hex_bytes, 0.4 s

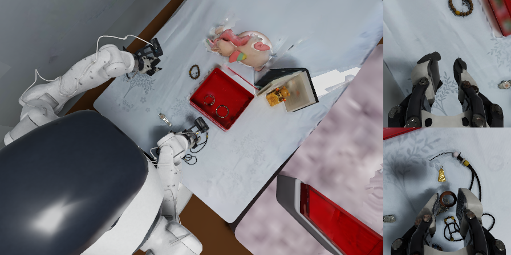R 13 1049 90, 38 88 27, 59 -1 -81, 27. L -160 950 409, 56 79 26, 42 0 -91, 19. Camera 1102, 0 99 13, 100 0 0

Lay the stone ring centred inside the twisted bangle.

8787EF7237F883B805FFF800800800800800800D67
